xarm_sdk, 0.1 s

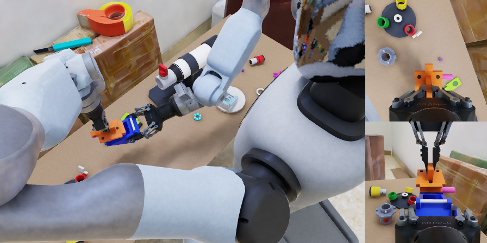R 426 162 607, 43 84 -33, 90 -42 11, 60. L 436 209 669, 7 -12 -99, 91 -40 11, 12. Camera -15 357 1415, 36 -37 -86, -72 -70 0
right.set_servo_cartesian([426.5, 162.3, 606.7, 161.4, -69.9, 82.5])
right.set_gripper_position(494)
left.set_servo_cartesian([436.0, 209.2, 669.3, 173.7, 4.7, 65.9])
left.set_gripper_position(98)

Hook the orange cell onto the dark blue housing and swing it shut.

right.set_servo_cartesian([426.5, 162.2, 606.6, 161.5, -69.9, 82.5])
right.set_gripper_position(157)
left.set_servo_cartesian([434.2, 202.5, 667.5, 173.8, 3.7, 65.5])
left.set_gripper_position(0)
